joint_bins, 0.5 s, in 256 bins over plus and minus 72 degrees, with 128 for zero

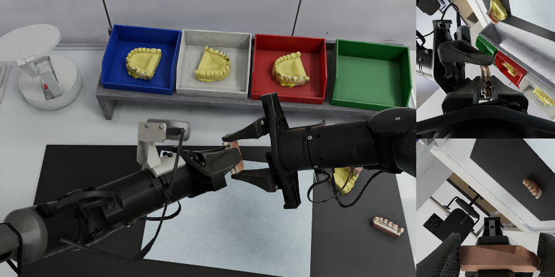R joints 22 91 -47 80 47 15, 285 -41 195, 18 83 -52, -76 -22 -61, 52. L joints -39 93 -36 29 -40 -66, 282 -28 202, 49 -83 -26, 47 51 -72, 15. Camera 1 -1 770, 48 0 -88, -2 -100 -1

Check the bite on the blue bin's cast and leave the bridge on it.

128 128 128 128 128 128 103 128 128 128 128 128 128 113
